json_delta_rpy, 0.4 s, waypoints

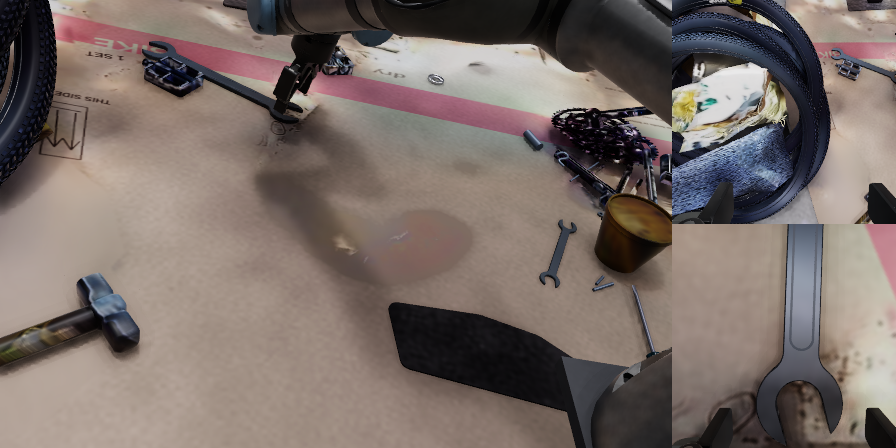R 847 -79 38, 7 16 -98, 92 -40 0, 88. L 368 441 749, 48 -1 -88, -1 -100 0, 87. Camera -237 -61 708, 75 -11 -66, 3 -98 20

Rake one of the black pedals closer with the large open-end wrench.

{"right": {"position": {"x": 6.8, "y": 8.7, "z": -20.2}, "rotation": {"roll": 0.7, "pitch": 0.0, "yaw": -1.9}}}
